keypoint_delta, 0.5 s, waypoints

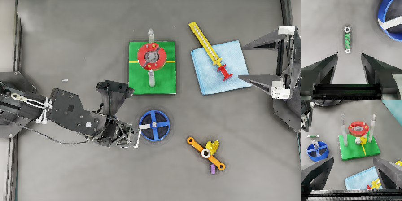R 203 578 203, -92 36 16, 17 1 98, 62. L -119 736 49, 3 100 -1, 98 -3 -21, 37. Camera 805, -3 98 20, 100 3 0

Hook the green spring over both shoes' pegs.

L498507501501501500492500502
